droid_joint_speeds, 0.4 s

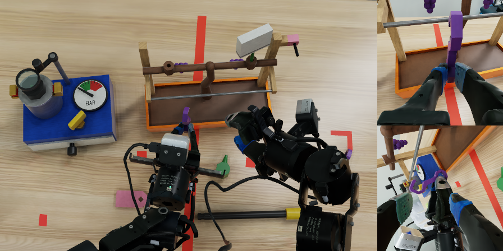R joints -1 6 6 97 66 -27 -65, 311 -77 164, 51 63 -59, -41 -42 -81, 40. L joints -7 -8 57 64 -39 36 -25, 331 5 103, 96 -14 -23, -13 -99 4, 7. Camera 54 -15 910, 33 2 -94, 6 -100 0

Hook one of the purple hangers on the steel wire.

[-0.06, 0.16, -0.11, 0.08, 0.03, 0.05, 0.12, 0.57, -0.07, 0.02, 0.00, -0.05, 0.01, 0.01, 0.06, 1.00]
